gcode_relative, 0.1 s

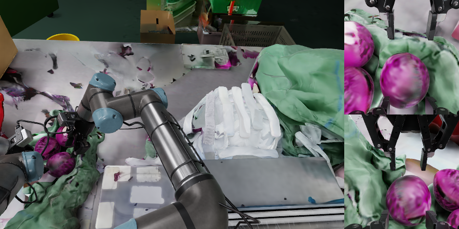R 556 374 132, -34 41 -85, 77 64 0, 52. L 492 457 112, 25 -31 -92, -76 -65 1, 51. Camera 149 21 902, 64 1 -77, 11 -99 8

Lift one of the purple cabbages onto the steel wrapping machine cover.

T1 G91 G1 X-0.6 Y0.1 Z2.2 A0.0 B0.0 C0.0 S52.1
T2 G91 G1 X0.1 Y1.3 Z-1.7 A0.0 B0.0 C0.0 S51.9
